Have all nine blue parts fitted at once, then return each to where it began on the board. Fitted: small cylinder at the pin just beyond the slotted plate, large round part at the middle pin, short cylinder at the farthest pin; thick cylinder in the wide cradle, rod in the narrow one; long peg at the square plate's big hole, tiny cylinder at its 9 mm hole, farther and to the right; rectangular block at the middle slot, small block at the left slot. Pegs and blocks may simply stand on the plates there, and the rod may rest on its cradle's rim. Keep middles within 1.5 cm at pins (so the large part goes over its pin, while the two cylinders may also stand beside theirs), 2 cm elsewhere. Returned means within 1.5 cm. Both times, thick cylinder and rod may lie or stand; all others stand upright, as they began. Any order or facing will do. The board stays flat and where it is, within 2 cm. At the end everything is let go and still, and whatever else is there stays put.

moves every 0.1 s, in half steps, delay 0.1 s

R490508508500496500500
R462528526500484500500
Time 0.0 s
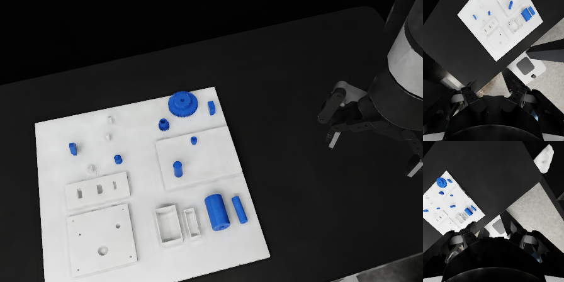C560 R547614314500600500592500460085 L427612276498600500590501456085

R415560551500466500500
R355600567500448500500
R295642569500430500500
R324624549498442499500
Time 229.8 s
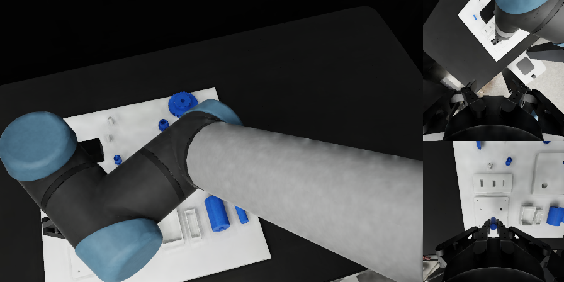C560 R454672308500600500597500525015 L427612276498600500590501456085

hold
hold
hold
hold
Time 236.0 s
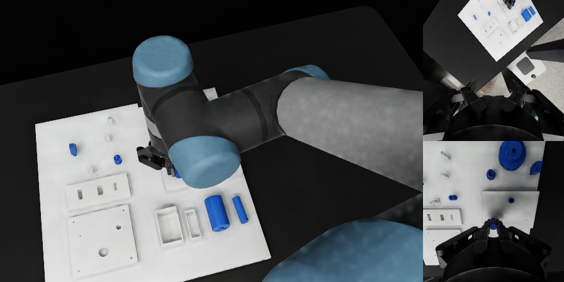C560 R484679342501600499597499526015 L427612276498600500590501456085

R500506500502500501540
R500504500502500501540
R500504500500500500540
R500504500500500500540
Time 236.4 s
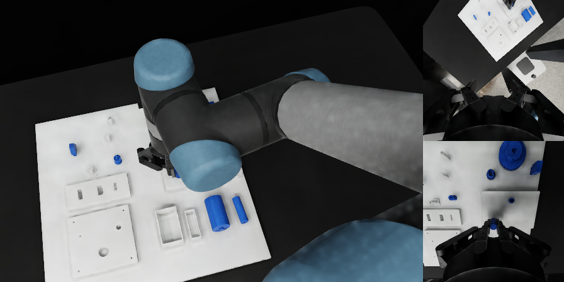C560 R484680342500600500597500526017 L427612276498600500590501456085

R500502500500500500540
R501504498500500500540
R501504498498500499536
R501504498498500499530
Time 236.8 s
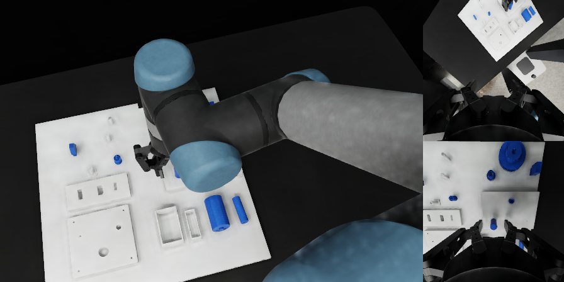C560 R484680342500600501597500526056 L427612276498600500590501456085

R501504498498500499528
R501502498498500499519
R501502498500500500506
hold
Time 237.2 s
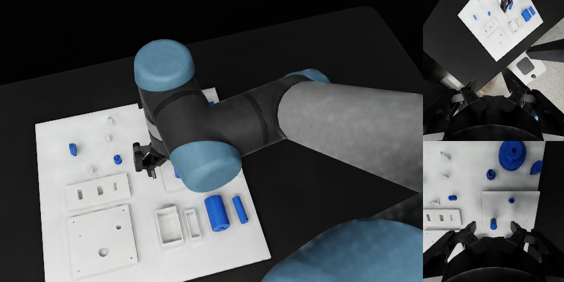C560 R484680342500600500597500526085 L427612276498600500590501456085

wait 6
R500488500
R500476500
R499464502
R499460502
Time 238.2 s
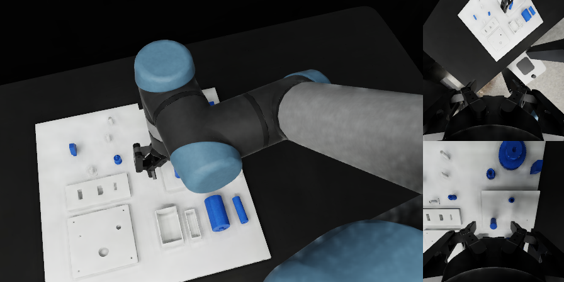C560 R484680342500600500597500526085 L427612276498600500590501456085

R498466504
R498474504
R498482504
R498486504
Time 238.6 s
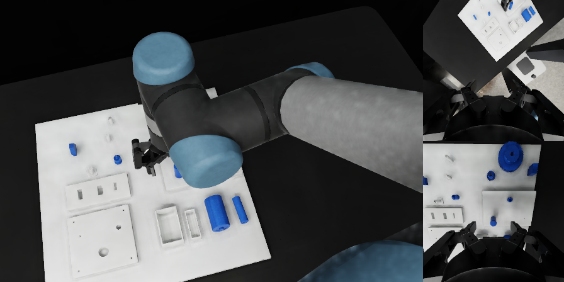C560 R484676342500600500597500526085 L427612276498600500590501456085

R499490502
R499492502
R499494502
hold
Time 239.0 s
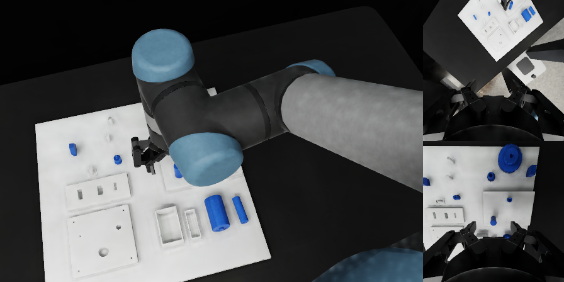C560 R484675342500600500597500526085 L427612276498600500590501456085

hold
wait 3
R495478472
R489428409
R488384345
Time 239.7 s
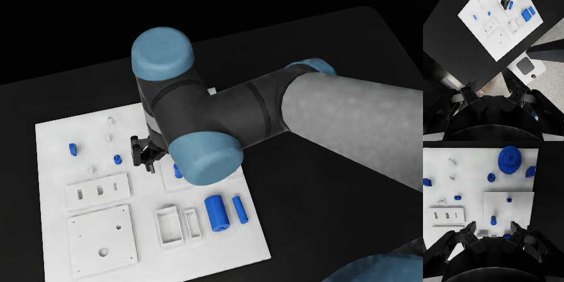C560 R484674341500600500597500526085 L427612276498600500590501456085

R490376326
R493404356
R499438403
R500468443
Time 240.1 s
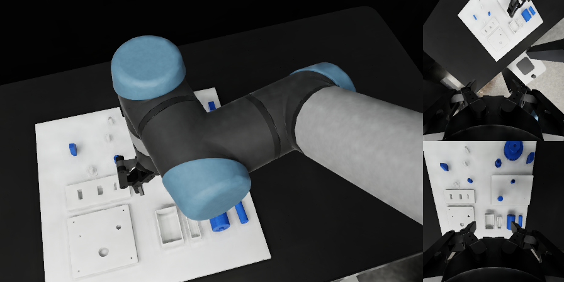C560 R483660324500600501597500526085 L427612276498600500590501456085

R501486470
R500496485
R502500492
R501502494
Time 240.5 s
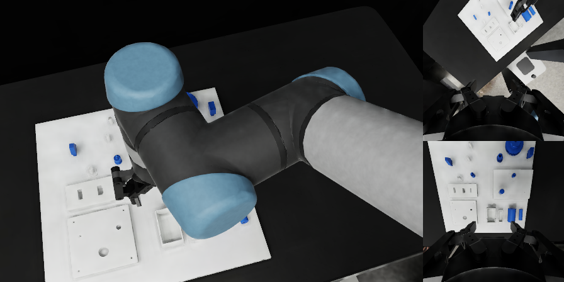C560 R483657319500600501597500526085 L427612276498600500590501456085

R501502498
hold
hold
hold
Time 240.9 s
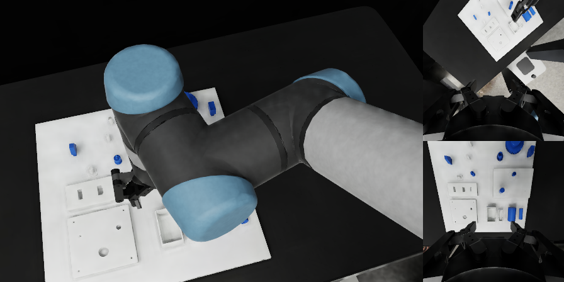C560 R483657319500600500597500526085 L427612276498600500590501456085

hold
hold
hold
hold
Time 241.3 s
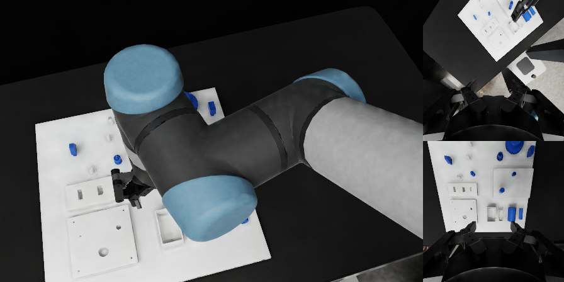C560 R483657319500600500597500526085 L427612276498600500590501456085

hold
hold
hold
hold
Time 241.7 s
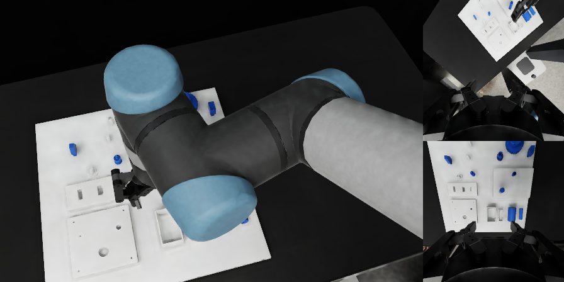C560 R483657319500600500597500526085 L427612276498600500590501456085

hold
hold
hold
hold
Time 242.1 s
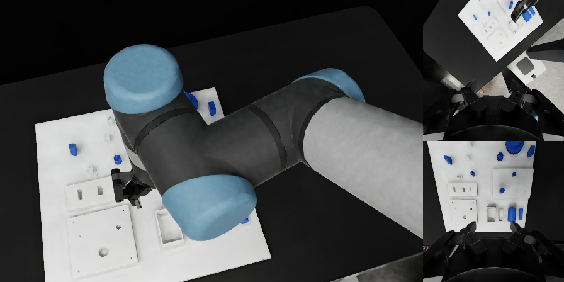C560 R483657319500600500597500526085 L427612276498600500590501456085

done
